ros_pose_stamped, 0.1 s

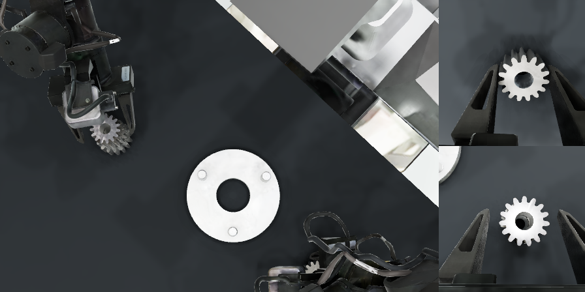R 342 -129 76, 41 58 -70, 81 -58 0, 62. L 281 222 20, 19 -19 -96, -70 -71 0, 42. Camera 336 82 855, -11 -11 -99, -69 72 0
right_pose: {position: {x: 0.3423, y: -0.1286, z: 0.0760}, orientation: {x: -0.821, y: -0.420, z: -0.343, w: 0.178}}
right_gripper: {position: 0.0621}
left_pose: {position: {x: 0.2811, y: 0.2218, z: 0.0200}, orientation: {x: 0.917, y: -0.375, z: 0.123, w: 0.051}}
left_gripper: {position: 0.0418}

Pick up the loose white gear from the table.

right_pose: {position: {x: 0.3423, y: -0.1287, z: 0.0759}, orientation: {x: -0.821, y: -0.420, z: -0.343, w: 0.178}}
right_gripper: {position: 0.0633}
left_pose: {position: {x: 0.2814, y: 0.2220, z: 0.0201}, orientation: {x: 0.917, y: -0.375, z: 0.123, w: 0.051}}
left_gripper: {position: 0.0000}
